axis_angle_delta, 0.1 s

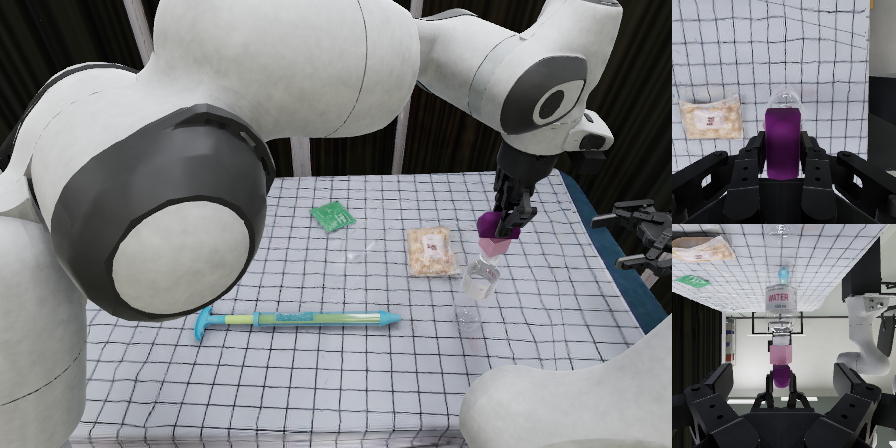R 389 -489 242, 0 97 -25, -100 0 0, 85. L 395 -301 290, 0 0 -100, -100 7 0, 28. Camera -89 -33 759, 71 0 -70, -1 -100 -1

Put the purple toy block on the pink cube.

right position: 0.0 0.0 0.0; gripper: 8.5
left position: 0.0 -0.2 -0.6; rotation: 0.36 -0.27 0.89 0.1; gripper: 0.0
